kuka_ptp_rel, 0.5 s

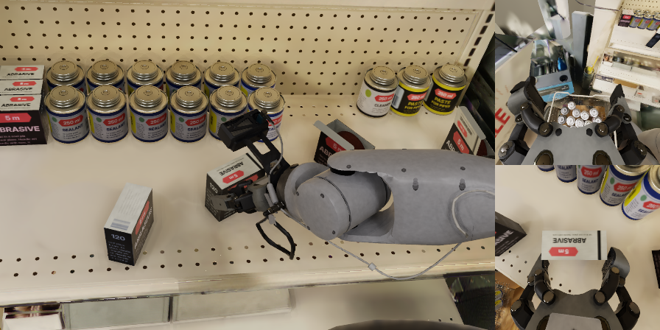R joints -79 48 96 -122 60 38 17, 468 -358 47, 74 -17 -64, -23 -97 0, 106. L joints 92 -29 -159 -113 -12 -15 -78, 360 444 180, 88 -38 -27, -40 -92 0, 121. Camera 145 136 706, 38 -59 -72, -78 -62 9

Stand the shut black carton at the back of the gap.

R: PTP_REL {A1 1.48, A2 2.23, A3 0.24, A4 1.47, A5 1.18, A6 -1.38, A7 2.38}
R: GRIP(53.9)
